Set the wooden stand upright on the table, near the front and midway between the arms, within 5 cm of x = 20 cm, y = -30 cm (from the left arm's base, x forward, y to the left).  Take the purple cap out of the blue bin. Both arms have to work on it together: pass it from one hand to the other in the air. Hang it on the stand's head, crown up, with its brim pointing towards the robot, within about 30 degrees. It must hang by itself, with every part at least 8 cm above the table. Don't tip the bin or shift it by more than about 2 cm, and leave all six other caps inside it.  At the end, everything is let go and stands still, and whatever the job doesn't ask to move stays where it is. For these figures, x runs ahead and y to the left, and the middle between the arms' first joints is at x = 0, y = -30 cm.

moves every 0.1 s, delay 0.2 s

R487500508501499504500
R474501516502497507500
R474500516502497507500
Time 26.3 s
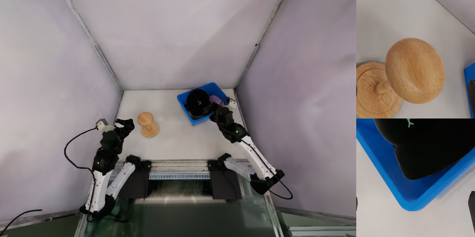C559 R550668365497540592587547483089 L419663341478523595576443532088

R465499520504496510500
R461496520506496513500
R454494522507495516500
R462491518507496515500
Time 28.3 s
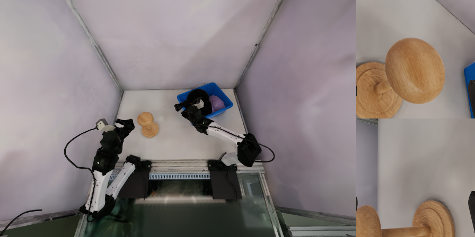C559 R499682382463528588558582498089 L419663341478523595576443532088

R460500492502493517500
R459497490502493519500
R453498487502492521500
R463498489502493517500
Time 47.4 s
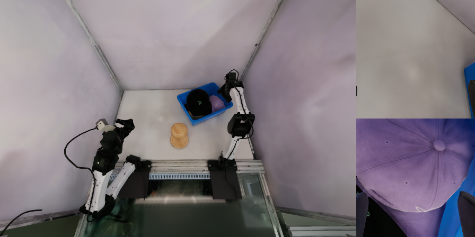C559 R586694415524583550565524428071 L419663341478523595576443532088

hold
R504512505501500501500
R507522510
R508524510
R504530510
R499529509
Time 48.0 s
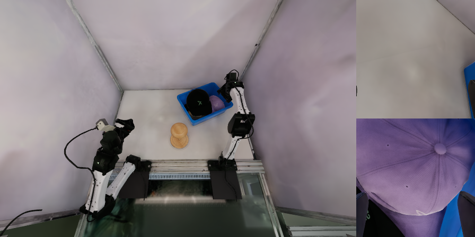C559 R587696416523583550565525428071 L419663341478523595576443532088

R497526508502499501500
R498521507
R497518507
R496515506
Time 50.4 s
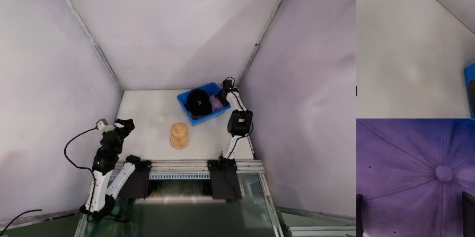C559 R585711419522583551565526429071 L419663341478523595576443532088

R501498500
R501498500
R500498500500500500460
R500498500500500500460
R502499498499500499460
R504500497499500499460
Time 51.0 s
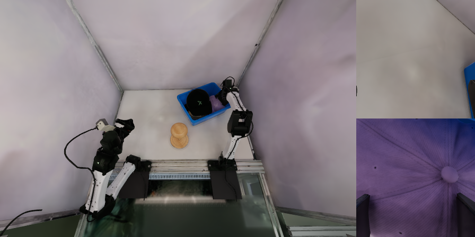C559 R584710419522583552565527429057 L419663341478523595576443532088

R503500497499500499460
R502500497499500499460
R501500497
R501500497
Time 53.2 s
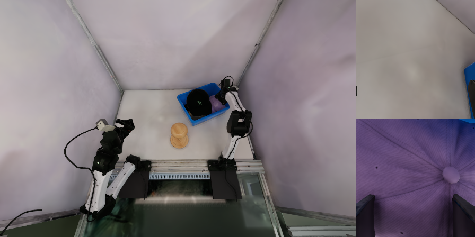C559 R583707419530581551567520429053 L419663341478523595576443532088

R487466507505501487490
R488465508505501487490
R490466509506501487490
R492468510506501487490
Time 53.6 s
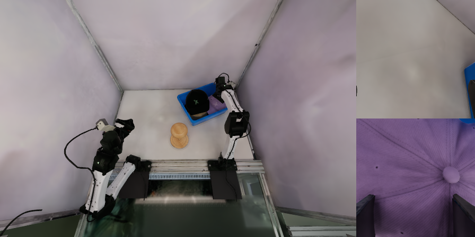C559 R581701418540577550571509430052 L419663341478523595576443532088

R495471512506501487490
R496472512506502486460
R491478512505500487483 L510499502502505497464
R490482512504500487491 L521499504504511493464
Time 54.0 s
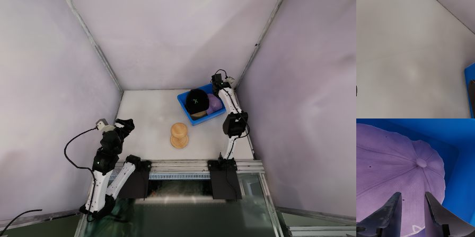C559 R580690417553567552571499430009 L419663341478523595576443532088

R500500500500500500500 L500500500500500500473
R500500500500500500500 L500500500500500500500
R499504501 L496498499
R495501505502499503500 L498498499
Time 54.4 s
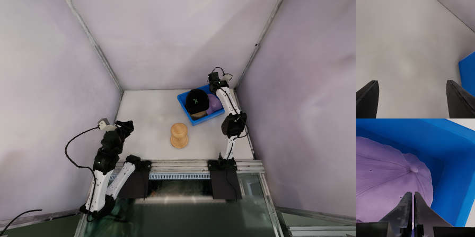C559 R580685416559561553572491431000 L421664342482523596576442529052

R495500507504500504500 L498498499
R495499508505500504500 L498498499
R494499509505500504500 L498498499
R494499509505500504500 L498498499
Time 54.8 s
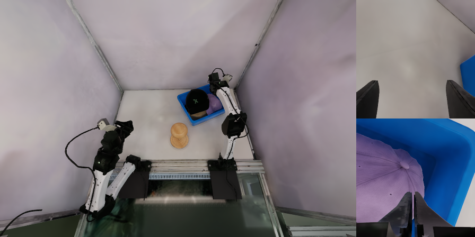C559 R580686415559562551572488432000 L421664341481523595576442529052

R497504510506499511540 L498498499
R499508511508497517540 L499498499
R500513511508494524540 L499498499
R502514511509493528532 L499498499
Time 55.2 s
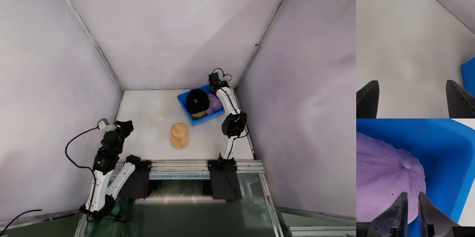C559 R580687415558563552573490432022 L421664341480523595576442530052

R498512515510491530528 L500498499
R492513517511489530517
R487509518509489524500
R485508517509489522500
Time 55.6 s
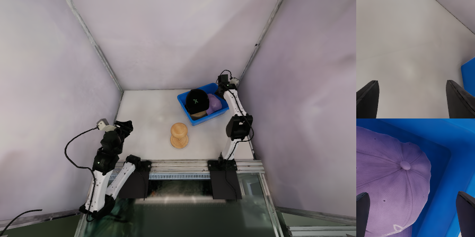C559 R586692415540573555574511433069 L420663341480523595576442530052

R486504517509490520500
R488505515509491520500
R489502514508492517500
R492500513508493516500
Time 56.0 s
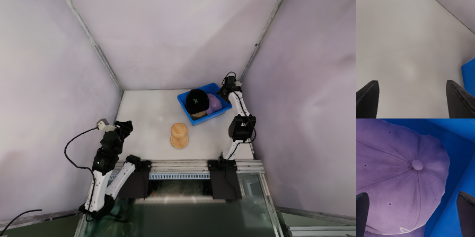C559 R586696416526576559574524437069 L420663341480523595576442530052

R492499513508493517500
R491501512508492517500
R491499511507494514500
R490497511506495510500
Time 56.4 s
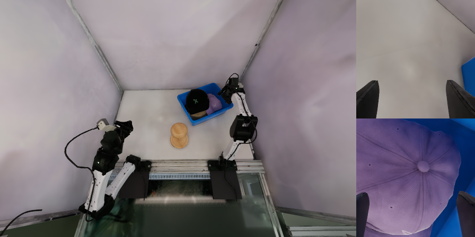C559 R587698417514577562572534440069 L420663341480523595576442530052

R488494511506495507500
R489494511506496506500
R490495510505497505500
R491495509505497504500
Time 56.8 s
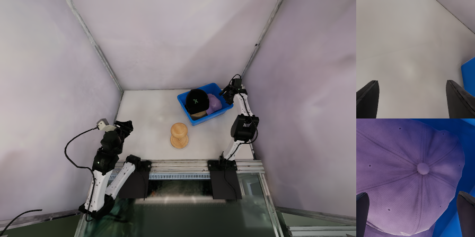C559 R587699417508577563571540442069 L420663341480523595576442530052

R493497507504498504500
R494498505502498503500
R496500503
R498500501
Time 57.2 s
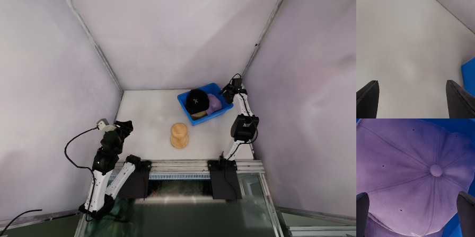C559 R586697419505575566571544445069 L420663341480523595576442530052

hold
hold
hold
R496510500499501498500
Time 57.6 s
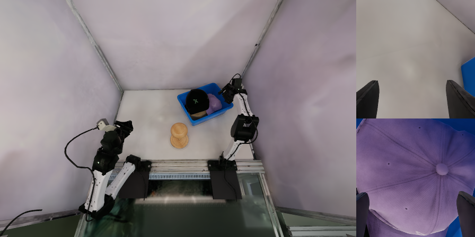C559 R585697419503575567570546446069 L420663341480523595576442530052

R492519499497501497500
R492520498497501496500
R491523498497501497500
R494522499498502497500
R496521500499503497500
R497517500499502497500
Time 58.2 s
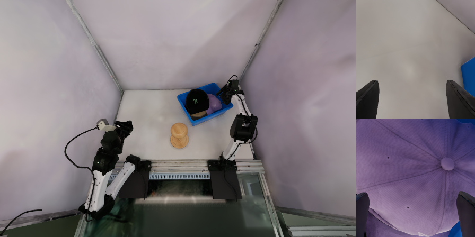C559 R581702419502576565571545446069 L420663341480523595576442530052

R497514501499502497500
R498512501499502497500
R499514501499502497500
R498517499498502498500
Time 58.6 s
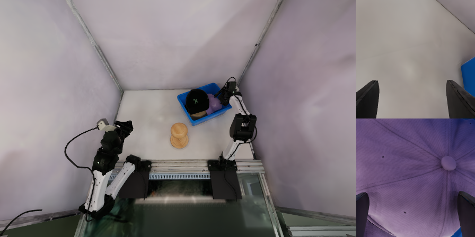C559 R580705419503576565571544446069 L420663341480523595576442530052

R498518499498502498500
R498517499498502498500
R499514499498501497500
R500512499498501497500
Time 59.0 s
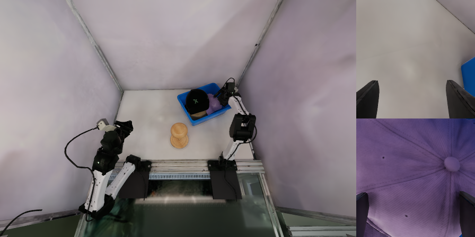C559 R579706419503575566571544446069 L420663341480523595576442530052

R502511499498501497500
R502512499498502498500
R502512498497502498500
R502512497497501498500
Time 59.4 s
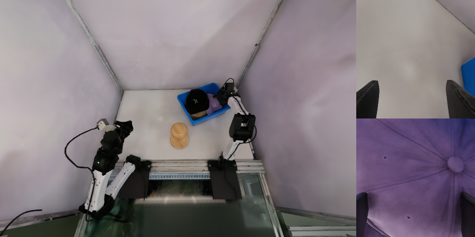C559 R578707420503575566571545446069 L420663341480523595576442530052

R502511498497501498500
R501510498497501498500
R501507499
R500504499
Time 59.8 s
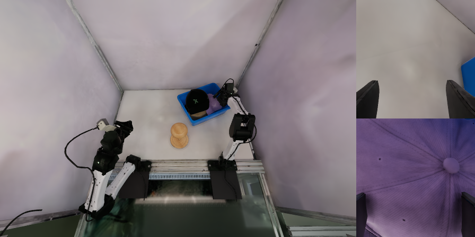C559 R578709419506576565571543444069 L420663341480523595576442530052

hold
hold
hold
R500500499500499501460
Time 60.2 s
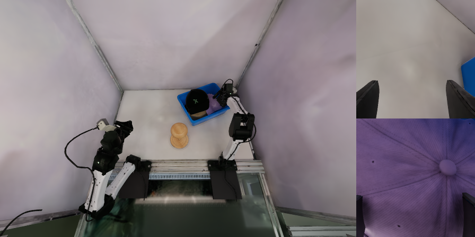C559 R578710419507576565572542444069 L420663341480523595576442530052

R500500499500500501460
R500500499500499501460
R500500498500499501462
R499500498500499501463
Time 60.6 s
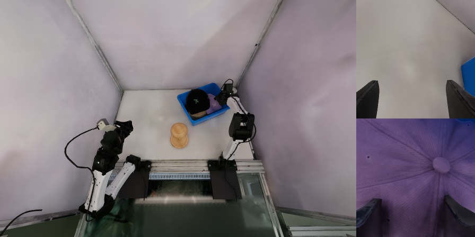C559 R579710419507576565571541443039 L420663341480523595576442530052

R500500498500499501463
R500500499500499501464
R500500498
hold
R498500499
R498499499
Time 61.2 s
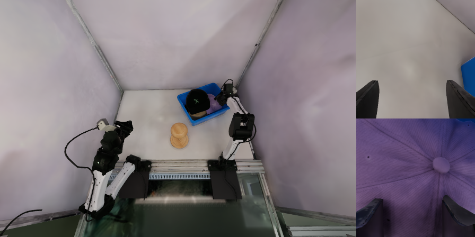C559 R579710419507576565571542444037 L420663341480523595576442530052

R498499499
R498499499
R498499499
hold
hold
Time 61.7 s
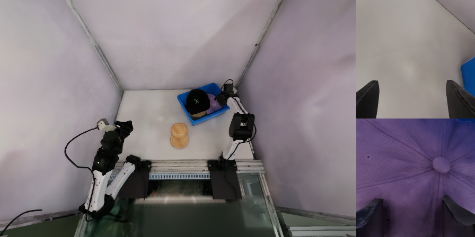C559 R579710419507576565571542444037 L420663341480523595576442530052

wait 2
R498494500499501496490
R496488501499502493490
R494482502499503489490
R493476503499504486490
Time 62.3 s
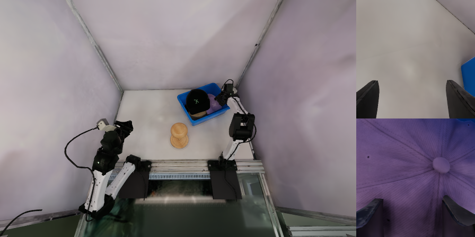C559 R579710419507576565572542444037 L420663341480523595576442530052

R493472504499505484490
R494471505500505484490
R497471506501506483490
R502472507501507483490
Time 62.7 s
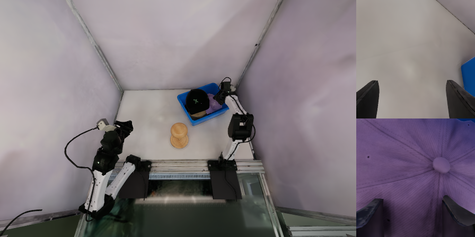C559 R576706418514577562574533442037 L420663341480523595576442530052

R504472508502507483490
R506471509503508482490
R508470509504508481490
R510468510504509480490
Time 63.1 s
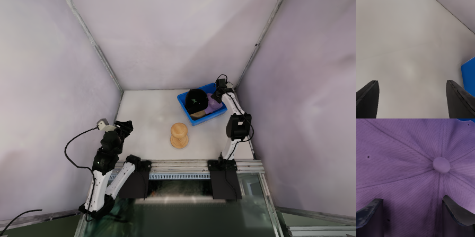C559 R573701417525577559578521441037 L420663341480523595576442530052

R511467510505509480490
R512465511506510479490
R514464510507510479490
R514462511508510479490
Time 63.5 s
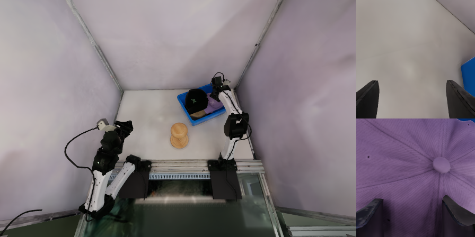C559 R572697417535575557579509439037 L420663341480523595576442530052

R516462510508511478490 L510499502502505497500
R516461510508511478490 L520499504503510493500
R517461510508511477490 L532498506505516490500
R518460509509511477490 L541498507506521487500
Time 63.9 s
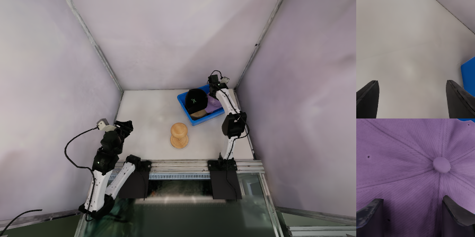C559 R573693417546570555578499438037 L421663341481523595576442529052

R522457508510509477490 L547500507506524485500
R525453507511508477490 L551500506505525484500
R529451507511506480490 L552498505505526484500
R530450508513504483490 L552496504504526483500
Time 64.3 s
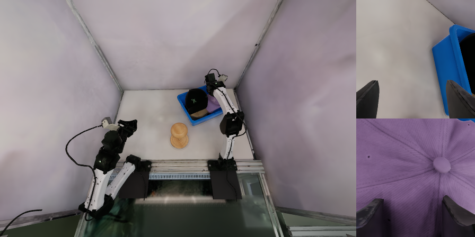C559 R575689418556563554576486437036 L430663343499521598573433515052

R534447508514503489490 L553497503503527483500
R538444507514502494490 L554497503502527484500
R538438505515501499490 L554499502500527484500
R532436505515499504490 L553499501499527485500
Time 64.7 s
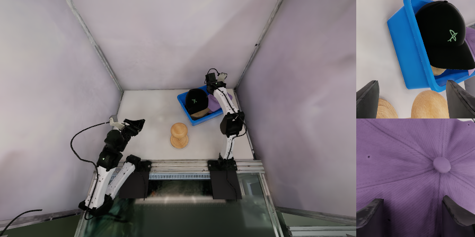C559 R578685419559558556577478441036 L443662345523516596564423497052

R508434499514493506490 L551498499499527485500
R487434491512489506490 L549497497499527485500
R482444487510490504490 L538497496499521488500
R474453481508490501490 L533497494499519490500
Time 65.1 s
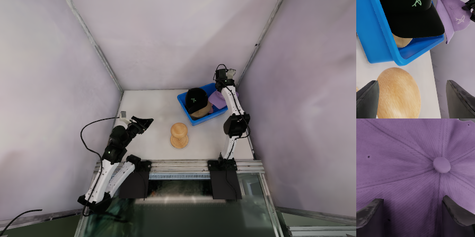C559 R587677419555559559580484442036 L457663346546514588551415487052

R469463478506490499490 L530496493499518490500
R465471474504489498490 L530498494499518490500
R473477478504492498490 L525501495499515493500
R475479478504493498490 L525502494498515493500
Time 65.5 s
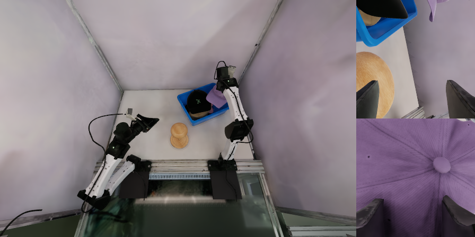C559 R577667412542560568589490455036 L466661346562510578538410481052

R476478478505493498490 L525500493498516493500
R470479475504491498490 L526500492498517492500
R475479479505492498490 L522502493498514494500
R476477479506492499490 L522503492497515494500
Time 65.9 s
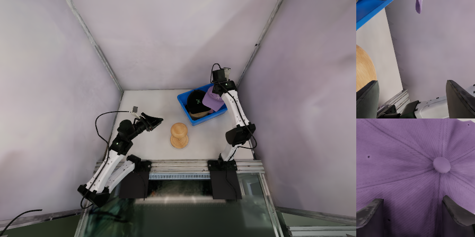C559 R569666406535561571593489464036 L472661346570509570532407480052

R476479478506491499490 L522501490497516493500
R471479475506490500490 L524501490497517492500
R476480481506492500490 L520502491497514494500
R475479480507491501490 L520502489497515494500
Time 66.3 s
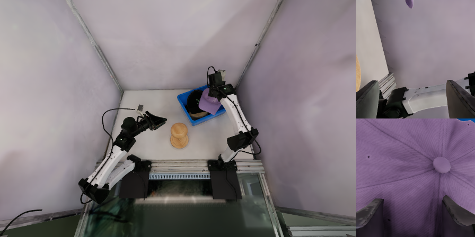C559 R559663398525562575597490476036 L478661346579508561524405481052

R476481480507491501490 L520501489497515494500
R470482476507488501490 L522499488497517493500
R475481482507491501490 L518500489498515494500
R475479482508491502490 L518499488498515494500
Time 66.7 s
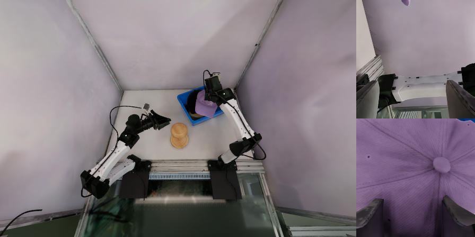C559 R550661390513562578599492490036 L485663346586508551518403485052

R475480482508490503490 L519497486498516493500
R469482477508488503490 L522498485497518493500
R477482484508491503490 L516498488498515495500
R477480485509492504490 L513497488499513495500
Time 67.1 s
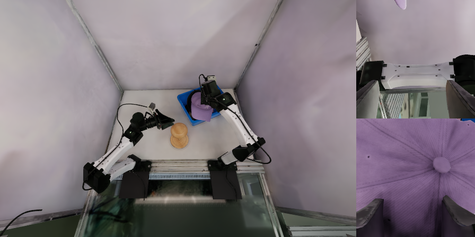C559 R540659381498561579600495506036 L492664345592506538511401488052

R478480488508492505490 L511492488500512494500
R475481487508491505490 L512491488501512494500
R475480489508492505490 L511493489500512495500
R484481495508496504490 L506492490501509496500
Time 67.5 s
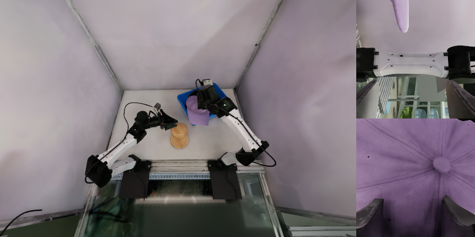C559 R533658373486560579598497519036 L496666344596505529507401492052

R487482498508497504490 L502489491503507496500
R489483500508498505490 L500487492504505496500
R489483499508498505490 L500488493504504497500
R489481500509498505490 L500490494504503497500
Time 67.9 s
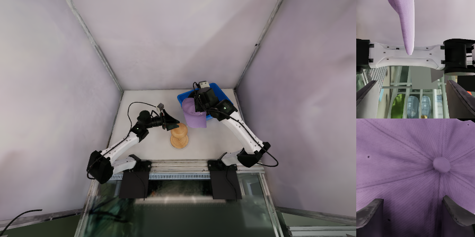C559 R528657369479560577596499526036 L498666343597504524505400494052

R489479501509499505490 L500491494504503498500
R489479503509499505490 L500492495503503498500
R489480503509500505490 L499494496502502499500
R489480503509500506490 L499496497
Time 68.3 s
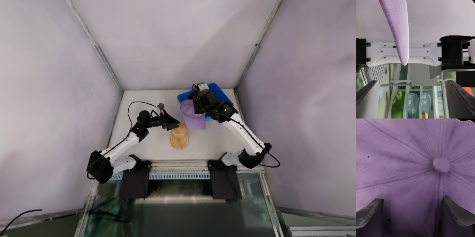C559 R526657366475560576595500531036 L498665342598502522504400492052

R492480505509501505490 L499498498
R494480507509502505490
R496481509509503505490
R496481509509503505490
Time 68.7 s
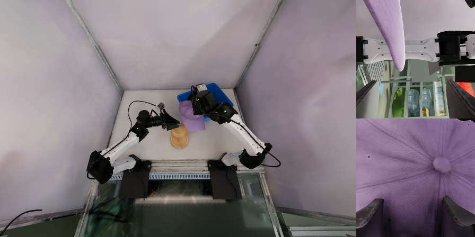C559 R524657365473559576594500534036 L498664342598501521503400491052

R496481509509503505490
R496481509508503505490
R497482509508503504490
R499485508506503503490 L500502501
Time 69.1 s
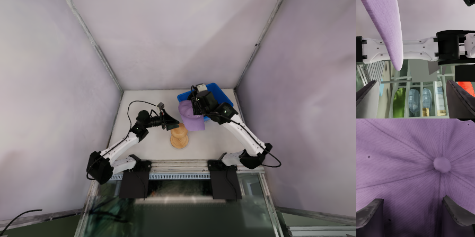C559 R523656365471557577594501534036 L498663341598500521502401490052

R501488506505503502490 L500502501
R501491503503502501490 L500502501
R501493502 L500502501
R501495500 L500502501
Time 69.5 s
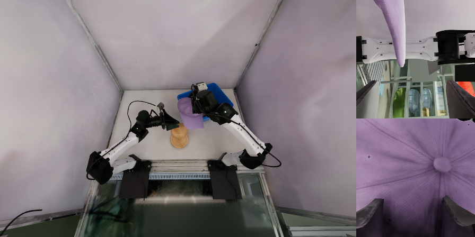C559 R523654367472554580595502533037 L498663341598501521503400490052

R500498500
hold
R500502499
R500502499
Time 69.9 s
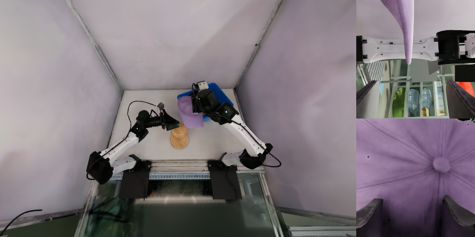C559 R523651367472552581595502532037 L498663341598501521503400491052

R500502499
R500503499
R500503499
R500503499
R500503499
R500503499
R500503500 L511500505
R500503500 L521498509501500500500
R500502500 L520498509
L522498510
L519496509503498498500
L521493508503498497500
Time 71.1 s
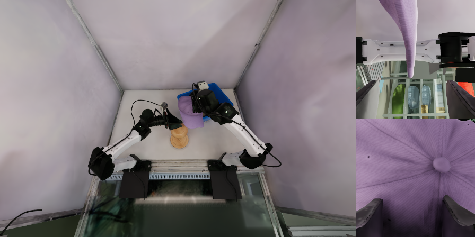C559 R523652367472552581595502532037 L502664342598503519504400493052

L518494508503499497500
L514494508503498498500
L512493507503498498500
L512493505503499498500
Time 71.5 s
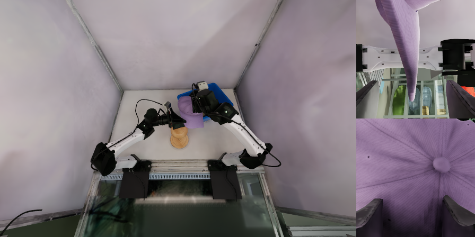C559 R523652367472552581595501532037 L508665344598503519505400492052

L512494505503499498500
L511496505
L511496505
L508495504502499498500
